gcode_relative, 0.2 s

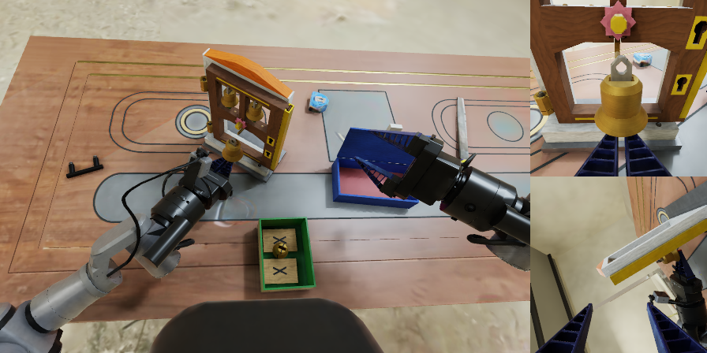R 416 -252 277, 66 73 -17, -45 21 -87, 58. L 495 5 89, 81 -56 -18, -57 -82 4, 8. Camera 141 -7 723, 43 -10 -90, -5 -99 9

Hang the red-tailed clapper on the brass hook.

T1 G91 G1 X3.5 Y-4.4 Z-2.3 A-3.2 B-0.8 C-0.5 S57.5
T2 G91 G1 X6.9 Y-1.4 Z-3.2 A-0.1 B0.2 C1.2 S0.0
